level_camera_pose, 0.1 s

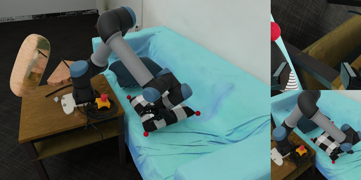R 64 778 826, -67 74 9, -74 -66 -10, 60. Camera 932, 0 58 82, 100 0 0
R516694456433574509426434490060

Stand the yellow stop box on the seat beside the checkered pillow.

R505682462439579508423444470060
